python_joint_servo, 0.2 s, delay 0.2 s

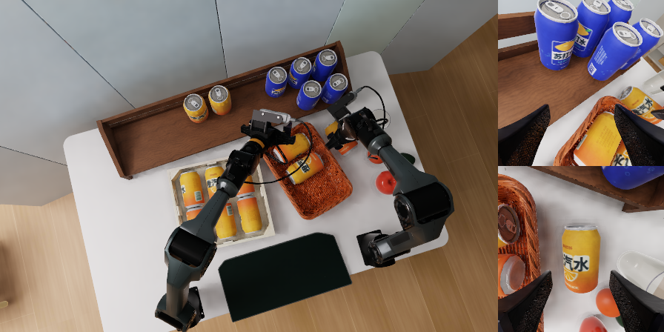R joints 5 106 -66 -12 51 -7, 353 -320 102, 8 -10 -99, 32 -94 12, 72. L joints -42 129 -93 -12 13 -6, 434 -116 151, 46 -58 -67, -54 -78 31, 76. Camera 187 45 1152, 14 -4 -99, -28 -96 0
right.servo_j([0.087, 1.842, -1.160, -0.218, 0.895, -0.127])
right.gripper.move(0.072)
left.servo_j([-0.728, 2.247, -1.616, -0.214, 0.219, -0.106])
left.gripper.move(0.076)

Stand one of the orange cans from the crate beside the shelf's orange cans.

right.servo_j([0.092, 1.846, -1.174, -0.223, 0.905, -0.143])
right.gripper.move(0.071)
left.servo_j([-0.582, 2.108, -1.502, -0.100, 0.782, -0.352])
